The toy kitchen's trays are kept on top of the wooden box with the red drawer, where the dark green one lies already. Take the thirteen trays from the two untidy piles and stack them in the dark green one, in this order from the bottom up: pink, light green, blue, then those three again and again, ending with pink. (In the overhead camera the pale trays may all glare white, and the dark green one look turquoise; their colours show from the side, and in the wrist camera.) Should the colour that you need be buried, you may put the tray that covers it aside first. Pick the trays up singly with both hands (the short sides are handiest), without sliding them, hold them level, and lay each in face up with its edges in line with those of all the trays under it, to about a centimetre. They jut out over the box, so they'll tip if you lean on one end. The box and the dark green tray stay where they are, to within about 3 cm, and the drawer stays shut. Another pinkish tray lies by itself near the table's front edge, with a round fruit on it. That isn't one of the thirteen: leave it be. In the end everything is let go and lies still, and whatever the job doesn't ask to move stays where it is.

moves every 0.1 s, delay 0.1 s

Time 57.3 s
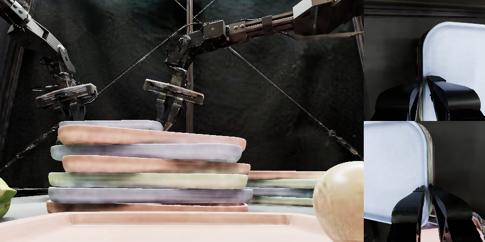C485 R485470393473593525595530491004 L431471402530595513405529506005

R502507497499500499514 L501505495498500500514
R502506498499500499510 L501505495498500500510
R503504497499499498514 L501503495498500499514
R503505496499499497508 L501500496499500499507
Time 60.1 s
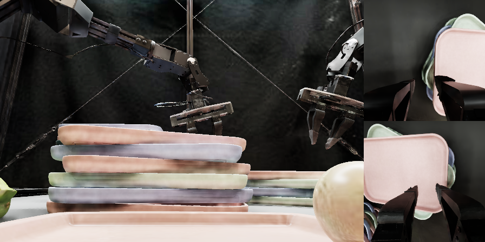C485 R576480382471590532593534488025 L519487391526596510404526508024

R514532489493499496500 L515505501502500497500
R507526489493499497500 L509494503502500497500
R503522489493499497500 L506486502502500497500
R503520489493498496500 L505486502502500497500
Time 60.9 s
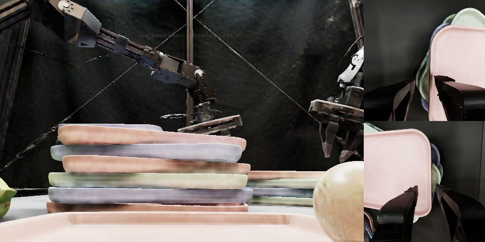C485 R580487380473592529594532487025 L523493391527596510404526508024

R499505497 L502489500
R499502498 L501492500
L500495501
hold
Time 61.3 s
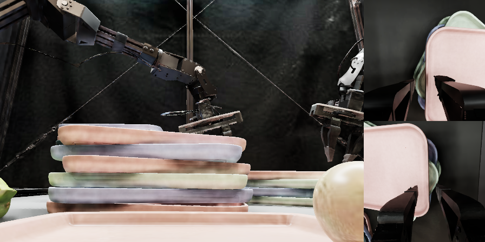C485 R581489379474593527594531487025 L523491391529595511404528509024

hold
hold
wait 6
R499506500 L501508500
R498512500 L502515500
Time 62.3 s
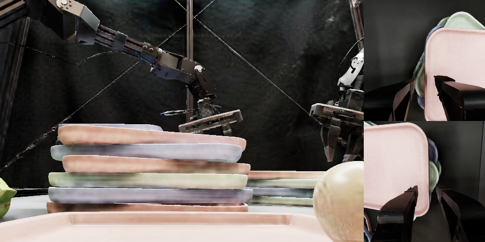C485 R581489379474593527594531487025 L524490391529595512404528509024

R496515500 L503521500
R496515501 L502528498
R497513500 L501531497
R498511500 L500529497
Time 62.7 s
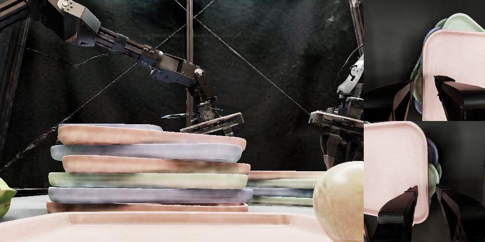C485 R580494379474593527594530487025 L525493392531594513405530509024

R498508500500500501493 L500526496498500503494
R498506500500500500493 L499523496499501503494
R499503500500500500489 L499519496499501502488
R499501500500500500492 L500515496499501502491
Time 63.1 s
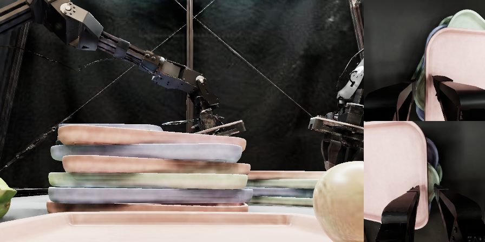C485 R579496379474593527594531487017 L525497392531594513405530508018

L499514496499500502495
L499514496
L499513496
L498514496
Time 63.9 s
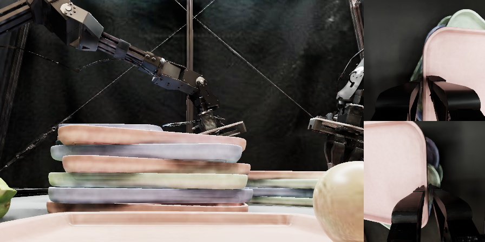C485 R579497379474593528594531487004 L526497392531594513405530508005

L498511497
R500494499 L498496497
R500488499 L498482496
R495477502 L493471499
R491468506 L489463504
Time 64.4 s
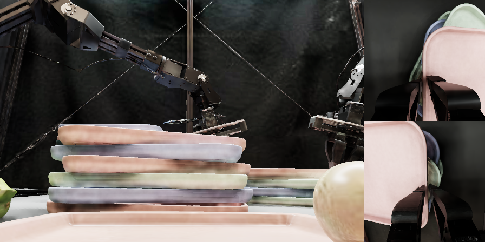C485 R579495377474593526595530487004 L526496390529595511404528509005

R482458510 L481453507
R477452511502500501497 L476447509
R469449511 L467444509
R464448512 L463444508501499498496
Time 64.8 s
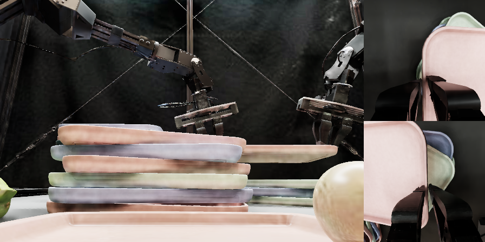C485 R572483379474593525595529487004 L519484391527596511404527508005

R457450512 L455446508
R453452512502499501497 L451449508501498498496
R447457512 L446454507
R445461512 L442458508
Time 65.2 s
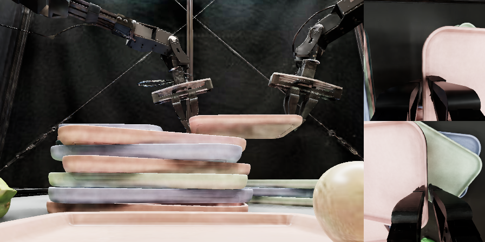C485 R557468381474593525595530488004 L504468393527596511404527508005

R440468513 L438466508
R438473514502499501497 L435473507500498498496
R435481514 L434482507
R435485514 L433487507
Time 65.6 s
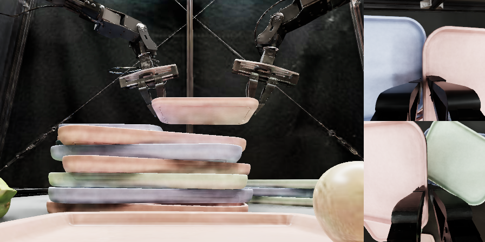C485 R535459384473593525595530489004 L482459395527596512404527507005

R434490513 L433495507
R435494513 L433498507
R438498513502500501497 L436504506501498498496
R440499514 L438507506
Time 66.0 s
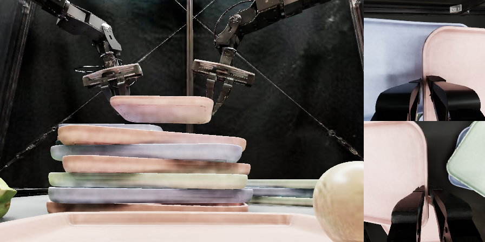C485 R511459387473593525595530490005 L458458398527595512404527506005

R446502513501500501497 L444510506
R449503513 L449513506
R460503511 L458514505
R468502511 L466514504
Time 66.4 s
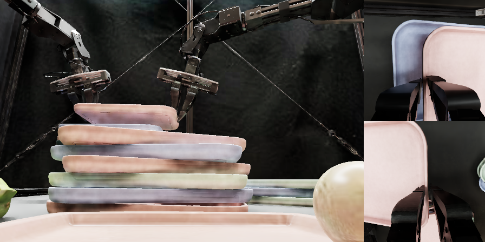C485 R491464390473593524595530491005 L438463400528595513404527505005

R482497509 L481509503
R494491508 L493503503
R501488507
R502487507
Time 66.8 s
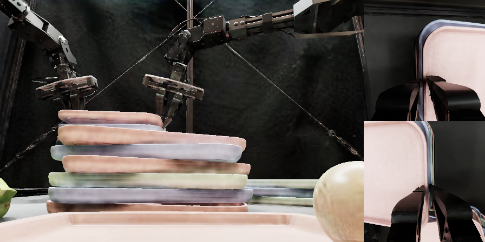C485 R485467390473593523595529492005 L431466400528595513404527505005

R502487508
R502486507
R502488506
R501489505
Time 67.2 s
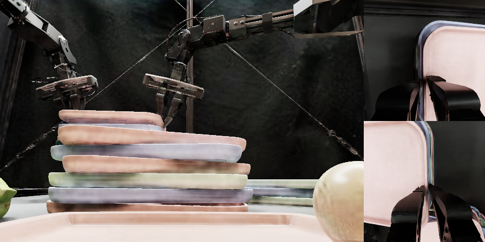C485 R485467391474594524595529492005 L431465400529595513404528505005

R501490504
R501492504
R501492504
R501493504
R501492504
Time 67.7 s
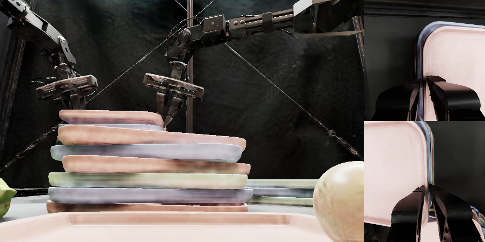C485 R485466391474593524595529491005 L431465400529595513404529505005

R500494503
R501495503
R500496502
R500497502
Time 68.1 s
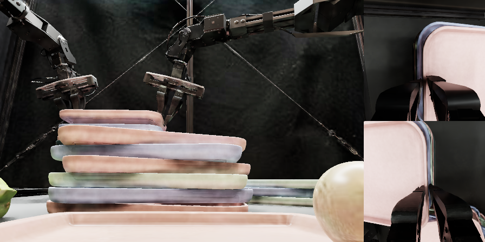C485 R485465391473593525595530491005 L431465401530595514404529504005

R500498501
R500498501
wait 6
R501505501501500499497 L501505500
R501510501502501499497 L501509501501501499497
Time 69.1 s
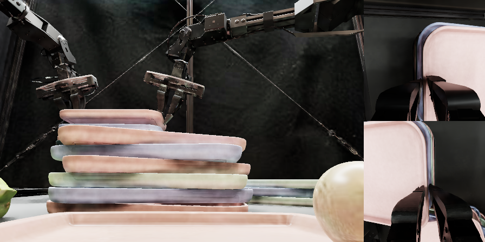C485 R485465392473593525595530491005 L431465401529595514404529504005

R501513501 L501512502
R501517498501501498497 L501514500501502499496
R501514497 L501511498
R501510496 L500507497
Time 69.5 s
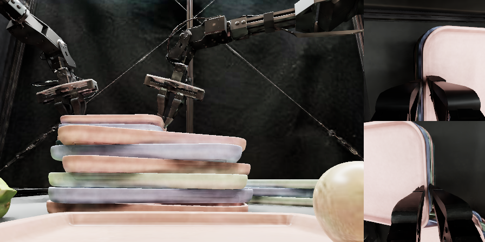C485 R485467393473592528595530491005 L432468403530594516405530506005

R501508496499500499514 L500505497499501500514
R501506495499500499510 L500504497499501500510
R502504494499499498514 L500502498499500500514
R501507488498497496507 L498501498499500500507
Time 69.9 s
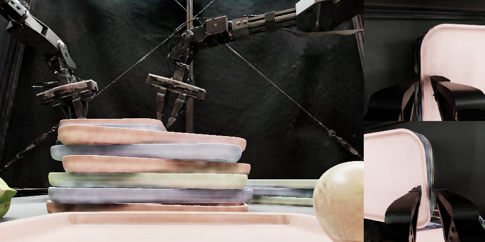C485 R486465396472591530594533488015 L432468402530594516405530507015

R500500485498497496508 L497493499499499500508
R500491485499497497505 L495485501500499500505
R507491483499498497500 L500475503501500499500
R514492481499499497500 L505467505503501498500
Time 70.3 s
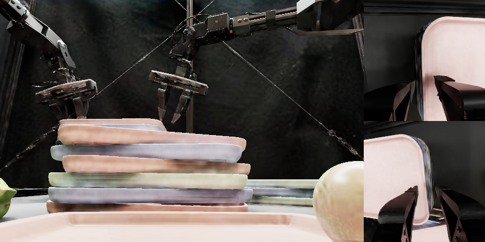C485 R488461396473591530594532487024 L431468400529595512404529508024

R524501477498500497500 L519467504504502498500
R531512475498501496500 L530469502504503498500
R537519474498502496500 L544472500504505499500
R540524474499503495500 L551477500503506499500
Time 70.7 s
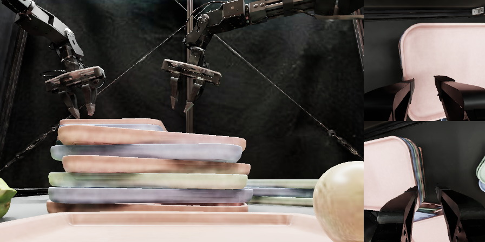C485 R497455393473591532592534482024 L438459400531594513405529512024

R545528473499503495500 L558482500503507499500
R547532472498504495500 L562484500503507498500
R550535471498504495500 L565488500503506498500
R552537472498505494500 L567490501504507498500
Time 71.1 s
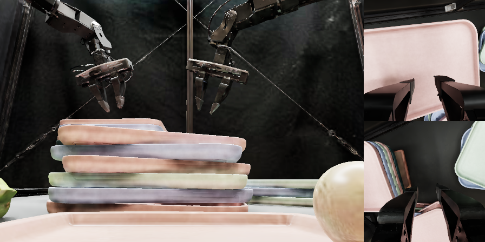C485 R513458388475590535590535473024 L458455398532594511407529521024

R554538472498505494500 L568494501504507498500
R555540472498505494500 L568498501504507498500
R555542473498505494500 L567503502504507497500
R556543473498505493500 L567506502504507497500
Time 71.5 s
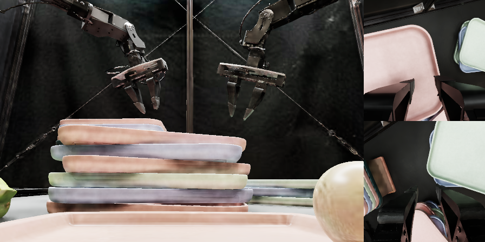C485 R531463382478590539585537463024 L482457397533594510409528531024

R556545474498505492500 L564514504503507497500
R556547475498505492500 L562518504503507497500
R553548476497505492500 L558524506504507496500
R552547476497505492500 L556528507504507496500
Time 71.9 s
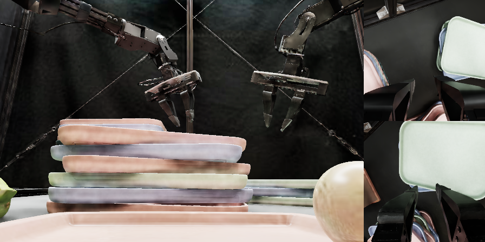C485 R549471377482589542580537454024 L504466397534594508413528540024

R550546478497504492500 L550531509504507496500
R548546479497504492500 L546532509503506496500
R543546481497503492500 L539531511503505496500
R539545482497503491500 L533531511503505496500
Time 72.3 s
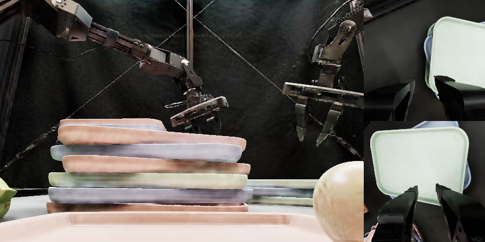C485 R564480372485589544575539447024 L520483398534594507417527549024

R533542483497502491500 L525525511503504495500
R528540485496501491500 L520518510503503495500
R520532487496499490500 L514501508503501495500
R515525489496498491500 L509489507502500496500
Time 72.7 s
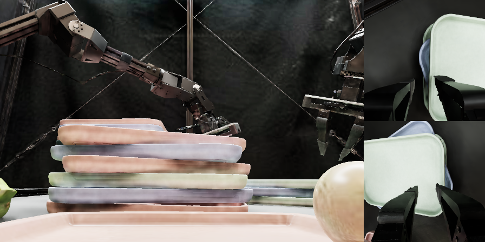C485 R572487370488589545571539442024 L526498400535594506420527553024

R512522490496497491500 L507482506502500496500
R511521490496497491500 L506482505502500496500
R511521490496497490500 L505482505502500496500
R511521490496497490500 L505482505502499496500
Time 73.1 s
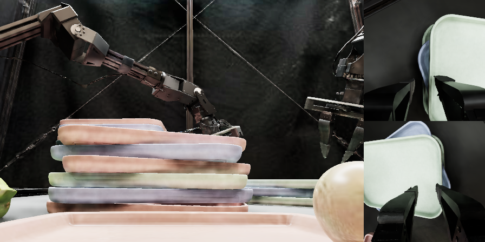C485 R573488370488589545571539442024 L527499400535593505420527554024

R508516491497497492500 L504483505502499496500
R504510494498497495500 L503484505502499497500
R502505496499498498500 L501486504
R501503498 L501490503
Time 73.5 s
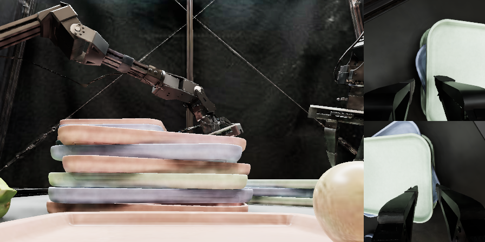C485 R575492368493591542575532442024 L528496401537593507421528554024

L500494502
L500498501
hold
hold
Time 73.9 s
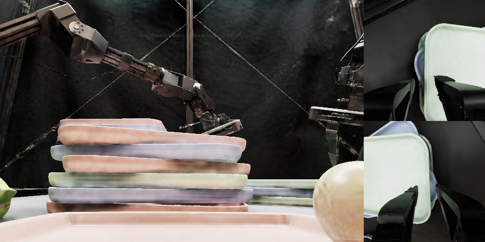C485 R575493368494591542575532442024 L529495401538592507421528554024

hold
R499506500 L500508499
R498511500 L502514498
R497514501 L502520496
R497514501 L500528495
R497513501 L500530493
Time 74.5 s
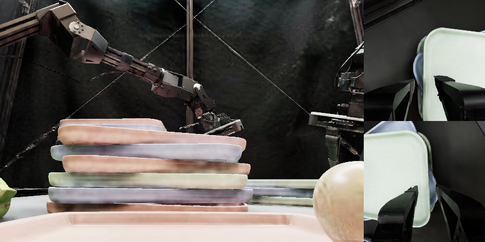C485 R574497368494591541575532442024 L530495402541591509421530554024

R498511502 L500532492498501503500
R499508501500500499494 L499531491498501503494
R499505502500500499494 L498529492498501503494
R500503501501500500488 L497525492498501503488
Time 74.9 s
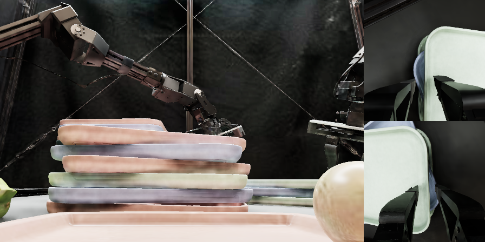C485 R574500368494591541576531442021 L531498402541591510421530554021

R501502501501500500491 L497522492498501503491
R501501500500500500495 L497520492498501503495
R500501500 L497519492498501503500
L497519492498501503500
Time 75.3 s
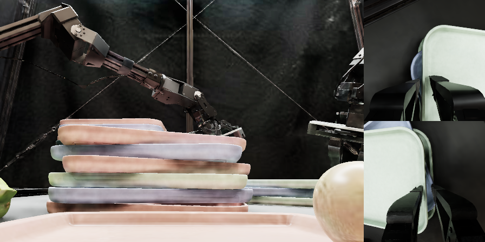C485 R574500368494591542575532443012 L531500402541591510421530554011

L497519492498501503500
R500500500500500500489 L499514493498501503489
R501500500500500500489 L498512495498501502489
R501500500 L497512496499501503500
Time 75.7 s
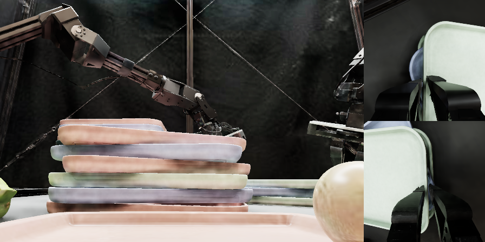C485 R573501368494591542576532443004 L531501401541591509421530554005

L497512497499501503500
L497512496
R500494501 L497498495498501502496
R500488501 L497483496
R498477503500500500497 L494471496499499502496
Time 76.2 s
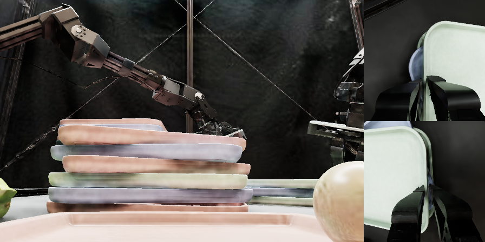C485 R574500368494591541576531444004 L531501400540591508421530554005

R495467507501499500497 L491462500500497501496
R490458510501498501497 L486451503501496500496
R487452511501497501497 L481446502502495499496
R481448513501496501497 L474442502502494499496
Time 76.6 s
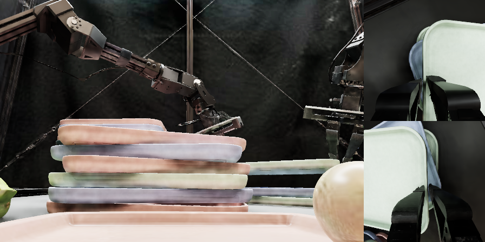C485 R572490368493591541579530447004 L527491399537592508419529551005

R477445515501495501497 L469441501502493499496
R471445516501495502497 L462441502501492499496
R466446517501494502497 L458442501501492499496
R460450518501494502497 L452447501501491499496
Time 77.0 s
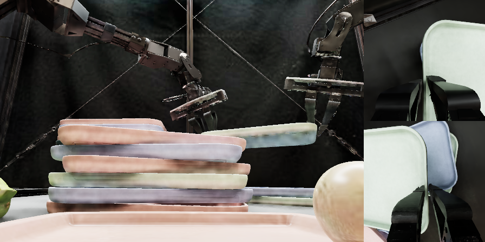C485 R564474372490591540584530454004 L517474398536592511415528544005

R456453519501493502497 L447451500501490499496
R450459519501492502497 L442457500501490499496
R447463519501492502497 L439462500501490499496
R443470519501492501497 L435471499501490499496
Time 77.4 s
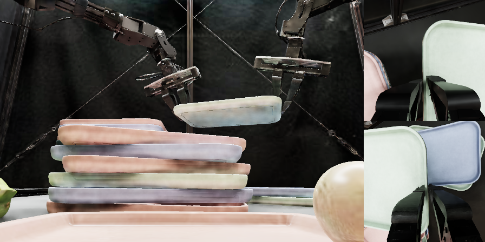C485 R548460377485591538588530463004 L499460398535593515410528534005

R440476520501492501497 L433478499501490499496
R438483520501492501497 L433486499501491499496
R437487520501492502497 L432492500501490499497
R438492520501493502497 L433498500501491499496
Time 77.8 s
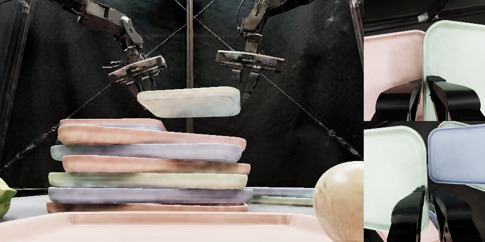C485 R527455383481591536592530474005 L475454398532593520407528523005

R437495519501493502497 L434503500501492499497
R439498518501493502497 L436509500500492499497
R441500518501493502497 L438511500500492499497
R447501517501494502497 L444514500500493499497
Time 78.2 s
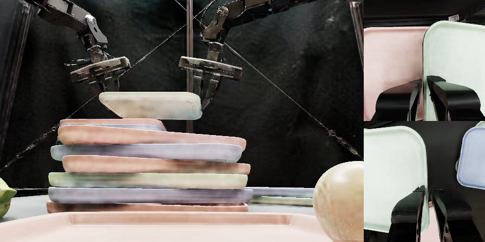C485 R505457388477591533594530483005 L452455398530592524405528513005

R452501516501495502497 L450515501500494499497
R461501514501496502497 L459517501500494500497
R468500513501497502497 L467516501500495500497
R482495509 L481511501
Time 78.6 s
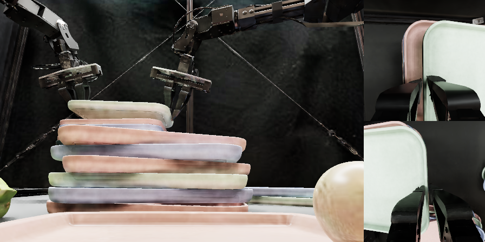C485 R488463392475592531595529490005 L434460398529592526404528506005

R493489506 L492506501
R500486506 L499502501
R500485505502500503497 L500501502
R501485505502501502497 L500502502
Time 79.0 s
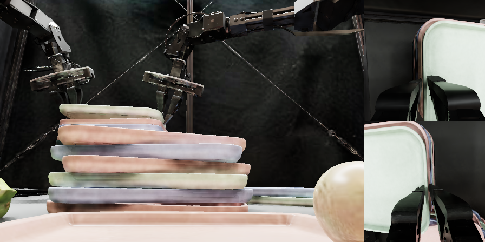C485 R485464392475592530595529491005 L431462397528592526404528504005

R501485506502501502497 L500501503
R500486505502500503497 L501501502
R500488505502500503497 L499501502
R500489504501501503497 L500501501
